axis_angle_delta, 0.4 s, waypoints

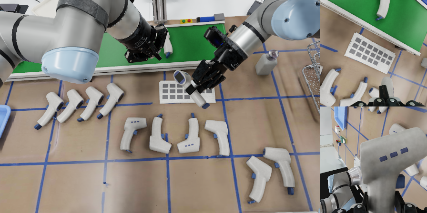R 463 -91 268, -45 70 -56, 18 -54 -82, 40. L 545 9 340, 18 -36 -92, 40 -82 40, 1. Camera 178 -13 815, 40 4 -91, -3 -100 -5

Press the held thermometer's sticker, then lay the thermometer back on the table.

right position: 2.3 4.5 1.9; rotation: 0.92 0.36 0.12 6.2; gripper: 0.0
left position: -2.9 -0.8 -0.3; rotation: -0.78 0.03 0.63 5.2; gripper: 0.0
